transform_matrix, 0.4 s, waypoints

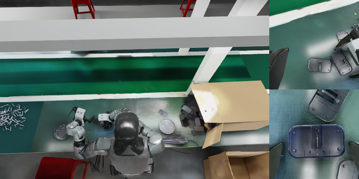R 217 198 17, -6 58 -82, 100 9 -1, 81. L 220 286 176, 75 -28 -60, -34 -94 2, 82. Camera -145 -21 1158, 49 0 -87, 1 -100 0
right matrix: -0.067 0.996 -0.056 0.217 0.813 0.087 0.576 0.198 0.579 -0.007 -0.816 0.017; gripper: 0.081
left matrix: 0.567 -0.344 0.749 0.220 -0.195 -0.939 -0.284 0.286 0.801 0.015 -0.599 0.176; gripper: 0.082

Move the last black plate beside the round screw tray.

right matrix: -0.065 0.996 -0.055 0.218 0.813 0.085 0.576 0.194 0.578 -0.007 -0.816 0.035; gripper: 0.082
left matrix: 0.566 -0.344 0.749 0.220 -0.195 -0.939 -0.284 0.286 0.801 0.015 -0.599 0.176
